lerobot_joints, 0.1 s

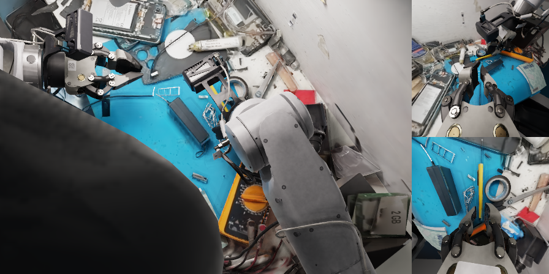R joints -52 -67 32 -97 -54 -4 77, 366 -17 29, 16 28 -95, 87 -50 0, 17. L joints 103 -59 -86 -101 70 -48 3, 340 152 116, 50 -83 -24, -84 -53 11, 0. Camera 182 -65 934, 14 8 -99, 48 -88 0
{"right_j1.pos": -51.8, "right_j2.pos": -67.0, "right_j3.pos": 32.4, "right_j4.pos": -96.6, "right_j5.pos": -53.9, "right_j6.pos": -4.1, "right_j7.pos": 77.1, "right_grip.pos": 14, "left_j1.pos": 102.8, "left_j2.pos": -59.4, "left_j3.pos": -85.8, "left_j4.pos": -101.1, "left_j5.pos": 69.7, "left_j6.pos": -48.5, "left_j7.pos": 2.9, "left_grip.pos": 0}

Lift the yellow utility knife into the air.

{"right_j1.pos": -51.9, "right_j2.pos": -67.1, "right_j3.pos": 31.9, "right_j4.pos": -95.5, "right_j5.pos": -54.4, "right_j6.pos": -4.4, "right_j7.pos": 76.1, "right_grip.pos": 14, "left_j1.pos": 102.8, "left_j2.pos": -59.4, "left_j3.pos": -85.8, "left_j4.pos": -101.1, "left_j5.pos": 69.7, "left_j6.pos": -48.5, "left_j7.pos": 2.9, "left_grip.pos": 0}
